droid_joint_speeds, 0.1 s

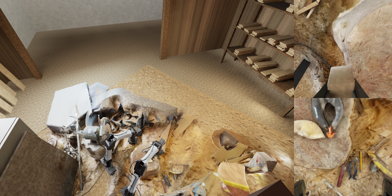R joints 12 125 120 -82 -1 -60, 422 -102 156, 4 2 -100, 95 -31 4, 79. L joints -5 105 83 -72 0 -44, 320 168 123, -6 1 -100, 63 -77 -4, 20. Camera -72 -522 1662, 45 53 -72, 76 -65 0

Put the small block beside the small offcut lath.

[0.34, 0.36, 0.37, 0.02, 0.04, 0.28, 0.19, 0.81, -0.14, -0.17, 0.06, -0.03, 1.57, 0.85]
